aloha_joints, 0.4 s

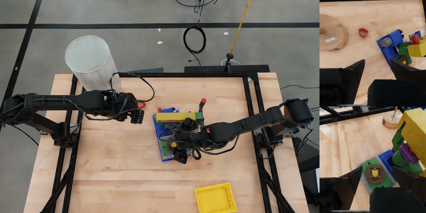R joints 11 98 61 -17 18 22, -23 -34 122, 20 61 -77, 95 -30 1, 70. L joints 10 81 61 -48 -9 -63, 71 150 164, 21 -35 -91, -30 -91 29, 56. Camera -271 15 1049, 40 1 -92, 1 -100 -1
[0.172, 1.407, 1.068, -0.842, -0.160, -1.105, 0.70, 0.195, 1.704, 1.064, -0.296, 0.307, 0.392, 0.88]

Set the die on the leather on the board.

[0.239, 1.594, 1.174, -0.893, -0.188, -1.312, 0.72, 0.133, 1.824, 1.510, -0.788, 0.218, 0.388, 0.86]
